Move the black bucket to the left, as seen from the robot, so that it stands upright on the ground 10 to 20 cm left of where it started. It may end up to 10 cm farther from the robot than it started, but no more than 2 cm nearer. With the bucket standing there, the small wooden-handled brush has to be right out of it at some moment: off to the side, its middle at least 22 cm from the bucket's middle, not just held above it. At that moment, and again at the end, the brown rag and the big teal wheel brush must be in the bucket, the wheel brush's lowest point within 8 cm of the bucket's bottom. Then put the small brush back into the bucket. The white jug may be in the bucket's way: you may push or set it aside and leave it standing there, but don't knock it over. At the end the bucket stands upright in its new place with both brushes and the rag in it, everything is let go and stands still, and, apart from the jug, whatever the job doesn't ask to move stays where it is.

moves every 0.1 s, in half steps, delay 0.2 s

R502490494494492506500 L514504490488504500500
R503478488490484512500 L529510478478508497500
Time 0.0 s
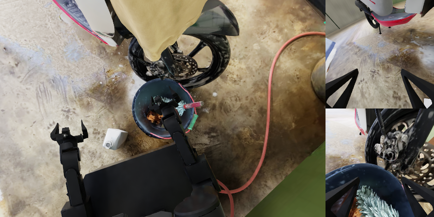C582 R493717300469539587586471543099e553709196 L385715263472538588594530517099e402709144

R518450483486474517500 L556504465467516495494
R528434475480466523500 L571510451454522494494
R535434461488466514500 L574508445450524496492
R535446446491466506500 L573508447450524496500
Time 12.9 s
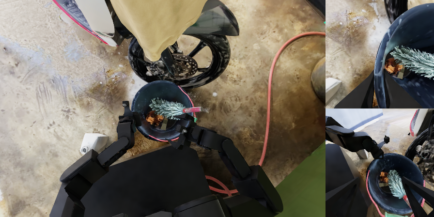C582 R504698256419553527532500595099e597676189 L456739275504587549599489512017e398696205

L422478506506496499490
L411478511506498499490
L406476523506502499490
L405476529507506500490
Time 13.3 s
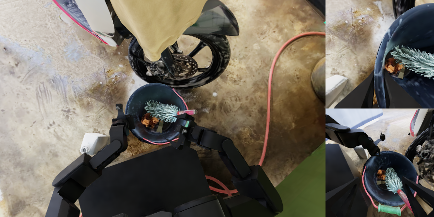C582 R504698256419553527532500595099e597676189 L446740273505587549599489510017e390695200

L402476536507510500490e434470476
L398474546506514502490e434462483
L393474554506514502490
L391472560507514504490
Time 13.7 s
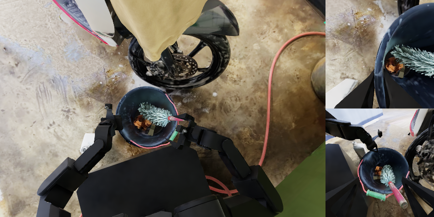C582 R504698256419553527532500595099e597676189 L433740274516587546599486493016e377689195

R500514500498500499489 L389474557508508505490
R500526500499500497489 L392476549508504505490
R502542504499502497479 L412486540507498504490
R501554506497504501485 L421498537506492506490
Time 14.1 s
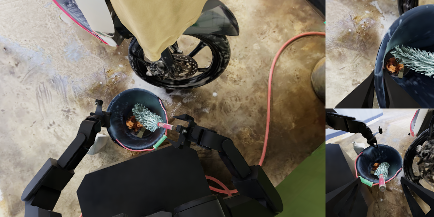C582 R504699256420553527531497595084e596677189 L421740277523586545597485479016e369684193

R501550506494506501486 L436504532504490505490
R501540503492504502494 L435510529504486505490
R501524503 L435508527503484507490
R501518506 L435508522502484508490
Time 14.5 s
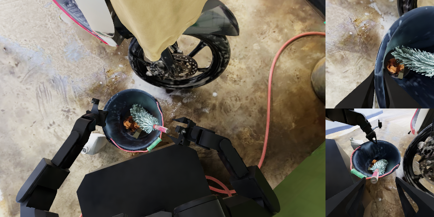C582 R504705256420554527531498595066e595679188 L420740279525585545596484476016e368682193

R499512504 L429502528502482508490
R499512502 L431502525502484508490
R501512503 L434506521500484507490
R499512504 L434506521499484509490
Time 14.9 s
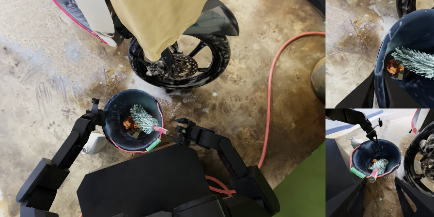C582 R504706256420554527531499595065e595679188 L421740279526585546596484475016e368682193

R499508502 L434506521499484509490
R497504501 L434506521500484507490
L434506521500484507490
L434506521499484509490
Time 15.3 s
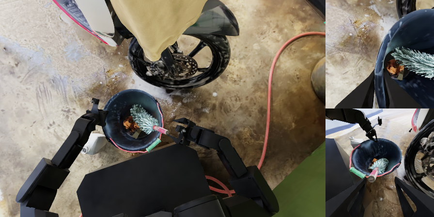C582 R504707256420554527532500595065e594679188 L421740279526585546596484475016e368682193

L434506521500484507490
L434506521500484507490
L433496523499482509490
L431486525499482509490
L429480532502478508490
L426476540503476507490
L426482545503476507490
L428490548504478505490
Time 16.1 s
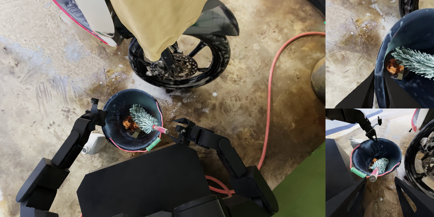C582 R504707256420554527532500595065e594680188 L419740279523586545597485480016e368682193

L432496546506480506490
L436502544506480506490
L440502537503482507490
L445500533503484507490
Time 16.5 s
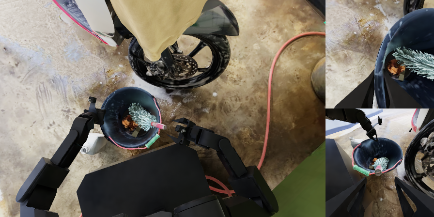C582 R504707256420554527532500595065e594680188 L417740281522586547597485482017e368682194

L447500530503484507490
L447500530503484507490
L449500531501484506490
L449500531501484506490
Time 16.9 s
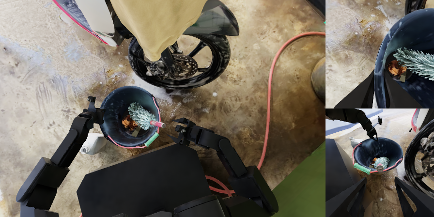C582 R504707256420554527532500595065e594680188 L416741281522586547597485483017e368682194

L449500531503484507490
L450500529503484507490
L448500528503484507490
L469498518503488507490
L488496504503492507490
L500492500502496504540
L506494494502498501540
R483520496499504497500 L501492503502498501539
R467540493499508494500 L504488505503498499518
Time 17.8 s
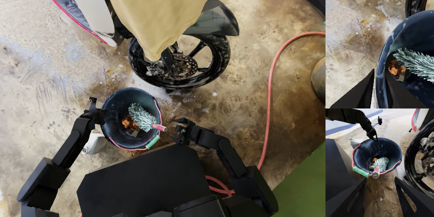C582 R504707256420554527532500595065e593681187 L416741280518586548598488484044e368682193

R453544491 L502468504
R458544502 L499452497
R471544515 L495438490
R473542511 L492430487507500497500
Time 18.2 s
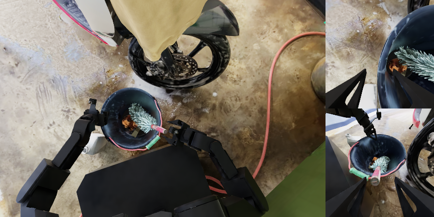C582 R497716256423556530535499594065e587687186 L416740277517587546598489485061e366682191

R481532504 L497430491507500497500
R487522501 L494434494505498496500
R496510502498500499460 L501452506508498495500
R499502502500500500460 L502466516508498495500e501504496
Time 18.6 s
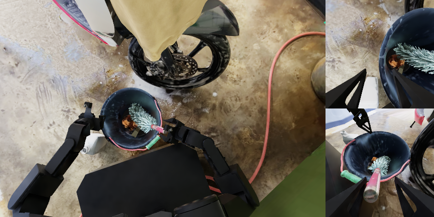C582 R494722258423556530536500593065e583692188 L414731271516588545598490484061e362679188

R500498500500500500460 L502478516505498496500
R500500500500500500470 L503482517505498496500
R500498500499500502477 L505482518505498496500
R500498500500500500478 L504480519507498497500
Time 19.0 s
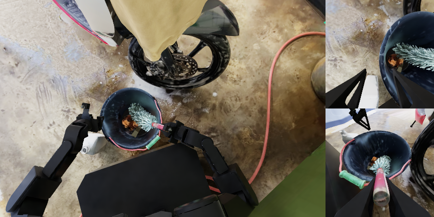C582 R493723258423556529536500593023e582692188 L413729271517587546598489484061e361679186

R500498500500500500478 L503484514
R501480498 L505488510
R504462498 L506490509
R505448496501498498490 L506492506
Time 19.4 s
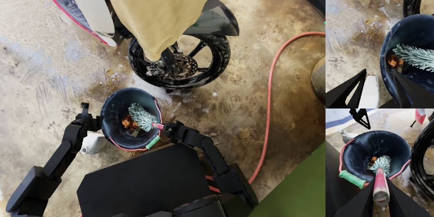C582 R493723258423557529537501593023e583692188 L413728272517587547598489485061e361679186

R502438494 L502496504
R504450498507496500490 L501496503
R503468499507496500490
R503480499
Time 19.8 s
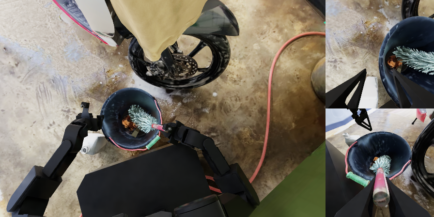C582 R493717257424558527536503593023e583691189 L414728272518586548598488485061e362679186

R501482498
R503482499
R502482501
R502484501
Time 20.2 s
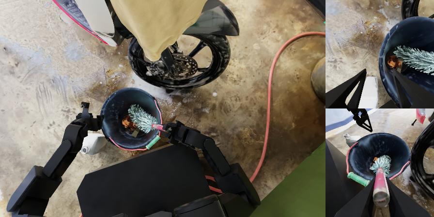C582 R493716256424558527535502594023e584690189 L414728272518586548598488485061e362679186

R500490500
R500496500
hold
hold
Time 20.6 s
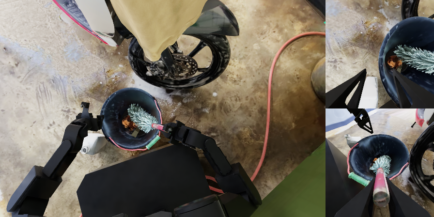C582 R493715257423558528535501594023e586689190 L414728273518586548598488485061e362679186

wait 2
R507472504498492496490
R515444510496486495490
R523404527501476491490 L510498499496504502500
R526384529499470490490 L521498497492508505500
R532378531504468486490 L544494495489516510493
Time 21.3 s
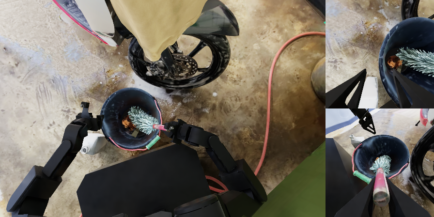C582 R496705257422561516526508596023e591681199 L414727273517587547598489484061e362679188

R533384526502472487490 L561496487482522512493
R532390521499476487490 L571494487480526513491
R533390522500480486490 L569492490481526514495
R542394523502482487490 L564494489483526515492
